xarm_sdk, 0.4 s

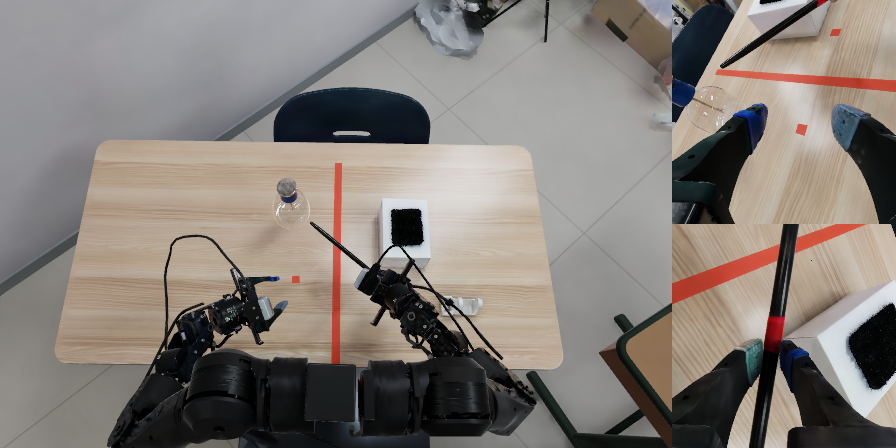R 271 -92 102, 61 34 -72, 77 -47 43, 12. L 220 124 158, 51 -75 -41, -84 -33 -43, 50. Camera -30 11 1179, 37 -1 -93, 2 -100 1
right.set_servo_cartesian([271.4, -92.3, 102.3, 149.3, -33.4, 76.6])
right.set_gripper_position(109)
left.set_servo_cartesian([220.2, 124.3, 158.1, -133.7, -53.3, -108.4])
left.set_gripper_position(461)

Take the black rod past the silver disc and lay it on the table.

right.set_servo_cartesian([276.6, -80.4, 123.2, 141.7, -28.3, 95.9])
right.set_gripper_position(0)
left.set_servo_cartesian([240.1, 108.5, 169.7, -135.6, -41.5, -110.9])
